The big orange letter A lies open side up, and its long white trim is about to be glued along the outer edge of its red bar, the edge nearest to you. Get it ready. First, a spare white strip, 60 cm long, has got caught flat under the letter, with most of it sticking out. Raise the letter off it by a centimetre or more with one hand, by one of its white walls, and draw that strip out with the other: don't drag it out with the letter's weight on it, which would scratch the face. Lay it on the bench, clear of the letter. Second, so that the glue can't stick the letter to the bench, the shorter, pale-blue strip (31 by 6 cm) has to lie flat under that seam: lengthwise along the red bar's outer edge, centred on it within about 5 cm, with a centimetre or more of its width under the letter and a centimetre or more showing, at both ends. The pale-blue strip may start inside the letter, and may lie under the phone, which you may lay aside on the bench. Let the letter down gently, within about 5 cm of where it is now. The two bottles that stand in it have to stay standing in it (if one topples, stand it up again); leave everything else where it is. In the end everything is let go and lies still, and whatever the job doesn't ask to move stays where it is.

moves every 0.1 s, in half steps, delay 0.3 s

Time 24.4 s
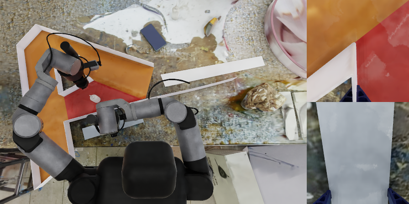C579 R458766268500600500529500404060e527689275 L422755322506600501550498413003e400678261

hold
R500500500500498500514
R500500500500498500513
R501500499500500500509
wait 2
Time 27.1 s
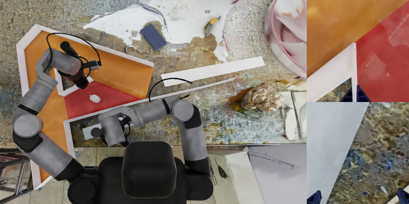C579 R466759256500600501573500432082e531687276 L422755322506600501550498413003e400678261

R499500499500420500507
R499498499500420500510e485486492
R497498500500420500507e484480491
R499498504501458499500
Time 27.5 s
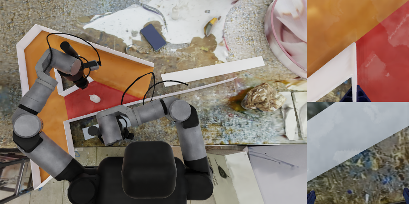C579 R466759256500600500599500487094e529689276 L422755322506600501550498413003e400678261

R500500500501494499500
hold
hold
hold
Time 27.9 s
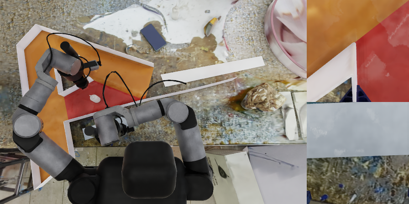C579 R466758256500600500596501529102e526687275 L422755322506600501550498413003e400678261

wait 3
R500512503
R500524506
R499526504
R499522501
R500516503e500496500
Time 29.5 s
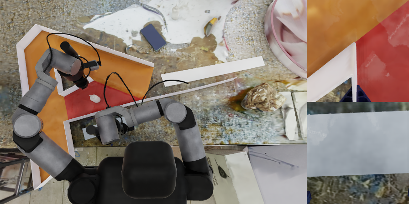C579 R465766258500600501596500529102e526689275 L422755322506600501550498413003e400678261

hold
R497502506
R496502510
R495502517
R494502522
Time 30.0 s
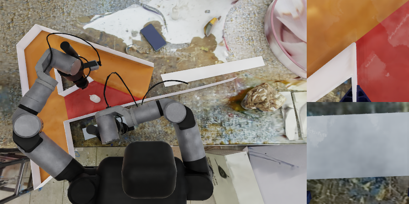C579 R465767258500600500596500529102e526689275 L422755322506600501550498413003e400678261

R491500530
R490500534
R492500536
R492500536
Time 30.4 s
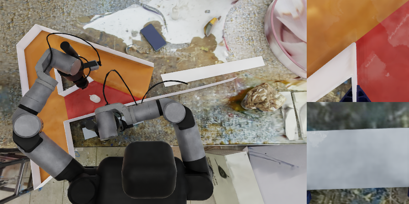C579 R464767262500600500596500530102e525690275 L422755322506600501550498413003e400678261

R490500537
R490502537
R494500522
R495500520
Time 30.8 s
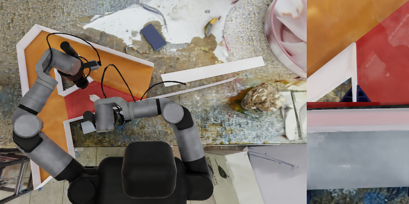C579 R462767269500600500595500530102e524691274 L422755322506600501550498413003e400678261

R494500522
R494500524
R496500513
R498500511e493488496
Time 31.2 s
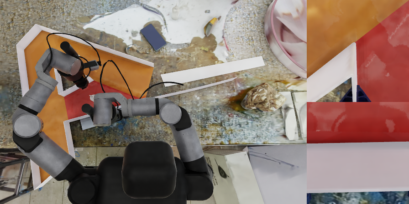C579 R460767274500600500596500529102e522691273 L422755322506600501550498413003e400678261

R496500513e491488495
R495500517
R496500513
R496500513
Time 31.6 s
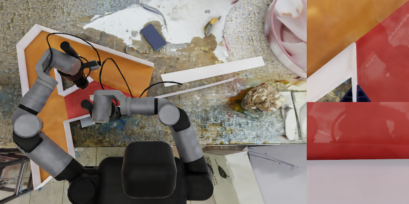C579 R459767277500600500596500529102e521691273 L422755322506600501550498413003e400678261

R498500511
R499500507
hold
hold
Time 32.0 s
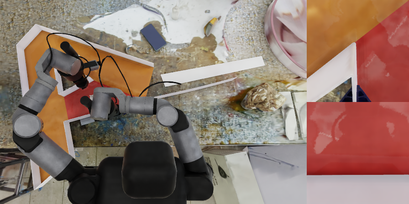C579 R459767279500600500596500529102e520690272 L422755322506600501550498413003e400678261

hold
R505490488 L500508500500500503498
R510480474 L500516500499500504498
R517456472 L503518500497500506498
R525438479 L503516500497500506498
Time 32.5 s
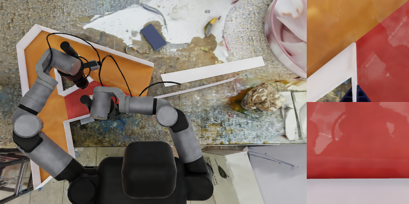C579 R458767280500600500596500529102e519690272 L422755322506600501550498413003e400678261

R521442486 L503512500
R521442489 L501510499
R528436493501498501500 L501510499500500503498
R524442497504498501500 L501508499
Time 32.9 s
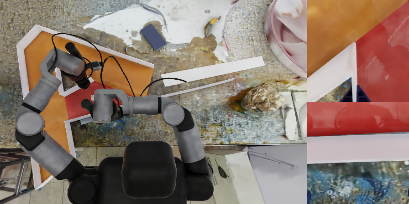C579 R463758276500600500596500529102e524685273 L422758322502600500550499413003e401679262

R526444502509500502500 L501508499
R530438509510500504500 L501508499499500501498
R529444510510498504500 L501508499
R529446510510498504500 L500506500499500501520
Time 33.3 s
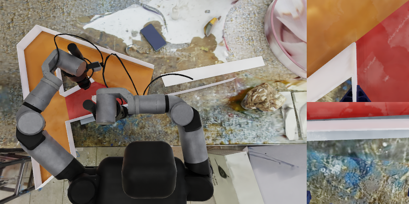C579 R468746275500600503596500529102e530678274 L422759322501600500550500413003e402679263

R533440511510500504500 L500504500499500501520
R529444510510500504500 L501506499499500501514
R514470502 L500474497499500501507
R503492497 L499444499499502501505
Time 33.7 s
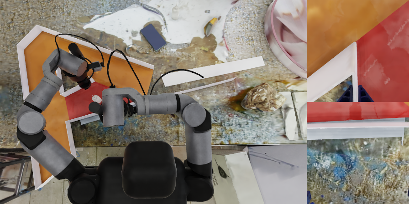C579 R475735278497599510596500529102e537672273 L422760322501600500550500414013e402679263

L502456504
L497458500501498499507
L493442493500498500507
L496452499
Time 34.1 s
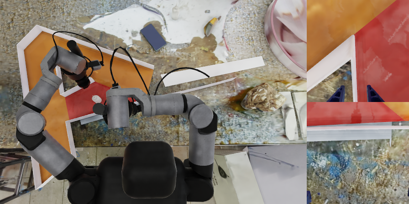C579 R477730279496599514596500529102e541668273 L422754321500600499550499413025e403678263

L493456493500500500515
L485448484500500500514
L485446487503500500508
L492472490
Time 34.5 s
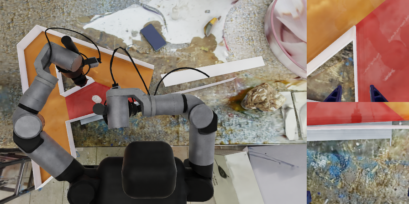C579 R477730279496599514596500529102e541668273 L421744320500600500550500413035e403674261

L495478493500500500515
L492474490497500500514
L491472495500500500508e505478491
L493478496e505478491
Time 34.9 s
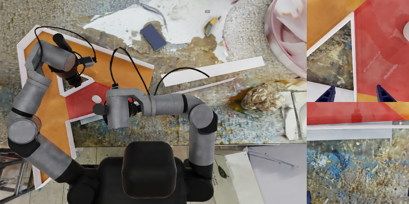C579 R477730279496599513596500529102e541668272 L418735318500600500550500413049e401670258

L491482495
L494486495
L496490496
L496490496
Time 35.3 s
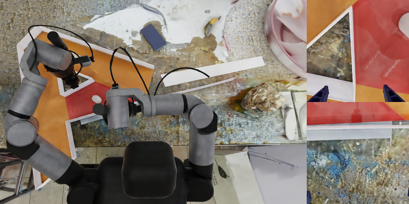C579 R477730279496599513596500529102e541668272 L417730317500600500550500413059e402667257

L496490496
L497490497
L499492499e510484495
L499496499e508486497
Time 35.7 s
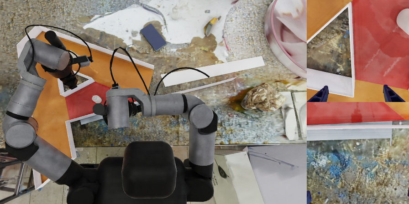C579 R477730279496599513596500529102e541668272 L416728316500600500550500413059e402666256

L494498500
hold
hold
hold
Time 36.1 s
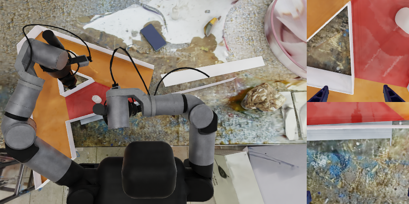C579 R477729279496599513596500529102e541668272 L416727315500600500550500413059e402664255

hold
hold
hold
hold
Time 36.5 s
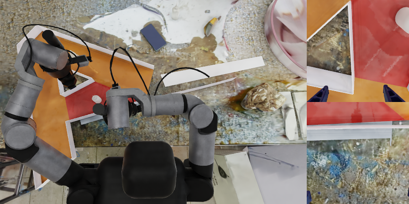C579 R477729279496599513596500529103e541668272 L416727315500600500550500413059e402664255

hold
hold
hold
hold
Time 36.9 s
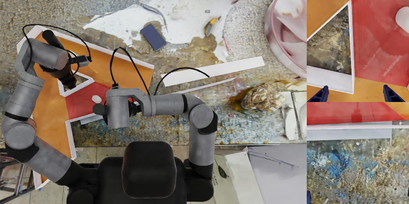C579 R477729279496599513596500529103e541668272 L416727315500600500550500413059e402664255

hold
hold
hold
hold
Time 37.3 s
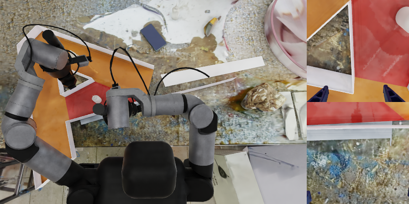C579 R477729279496599513596500529103e541668272 L416727315500600500550500413059e402664255

done
